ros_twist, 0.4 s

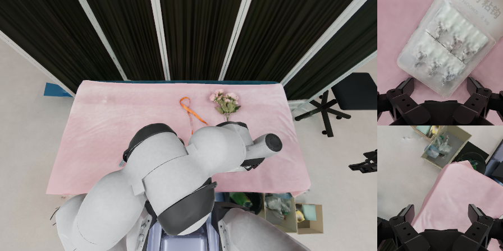R 281 -654 275, 0 0 -100, -56 83 0, 85. L 323 -299 6, 2 0 -100, 74 67 2, 85. Camera 144 4 849, 39 1 -92, 6 -100 1

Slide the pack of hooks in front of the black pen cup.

right_twist: {linear: {x: 0.000, y: 0.000, z: 0.000}, angular: {x: 0.00, y: 0.00, z: 0.00}}
right_gripper: {position: 0.085}
left_twist: {linear: {x: -0.062, y: 0.082, z: -0.007}, angular: {x: 0.00, y: 0.00, z: -0.11}}
left_gripper: {position: 0.085}
